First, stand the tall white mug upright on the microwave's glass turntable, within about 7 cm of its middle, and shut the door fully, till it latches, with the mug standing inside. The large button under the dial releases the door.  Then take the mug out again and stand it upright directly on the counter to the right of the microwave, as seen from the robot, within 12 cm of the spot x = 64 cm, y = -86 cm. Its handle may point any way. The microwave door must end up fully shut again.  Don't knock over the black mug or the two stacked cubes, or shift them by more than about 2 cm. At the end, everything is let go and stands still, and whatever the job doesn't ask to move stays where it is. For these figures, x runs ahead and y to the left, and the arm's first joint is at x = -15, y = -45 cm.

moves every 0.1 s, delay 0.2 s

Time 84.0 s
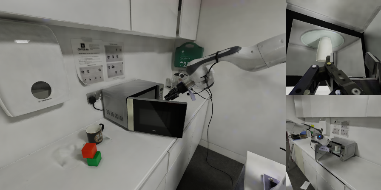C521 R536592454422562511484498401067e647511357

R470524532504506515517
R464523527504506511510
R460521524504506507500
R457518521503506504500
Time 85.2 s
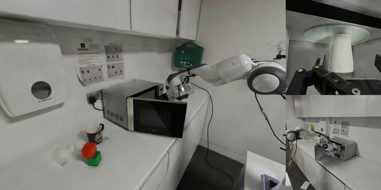C521 R508609470415548521475499403087e623530373

R479501508
R482501507
R485500506
R486500505
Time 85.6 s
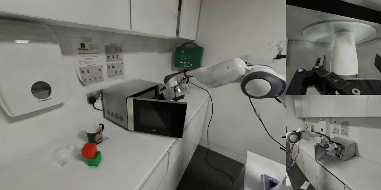C521 R502609472415547522474498403087e619534375

R487500505
R487500504
R490499503
R492499502
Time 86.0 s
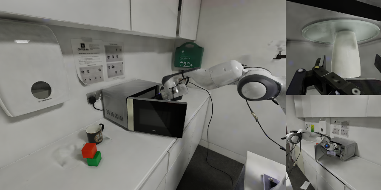C521 R499610473414547522474498403087e618537376

R495498501
R496498500
R497498500
R497498500
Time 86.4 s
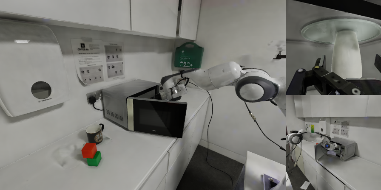C521 R498610474414547522474498403087e617538376

R497498499
R498499499
hold
hold
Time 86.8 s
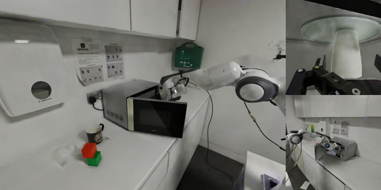C521 R497609474415547523473499404087e616538376

R501501502
hold
hold
hold
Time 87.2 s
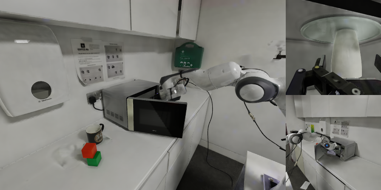C521 R498610474415547523473499404087e616538376

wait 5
R490501502
R482503504
R480504505
R479505506
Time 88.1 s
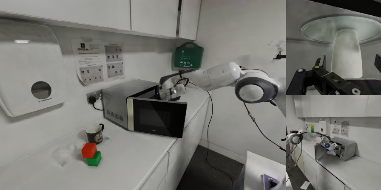C521 R496609474415548523473499404087e615540376

R481505508
R483504509
R485503509
R489502507
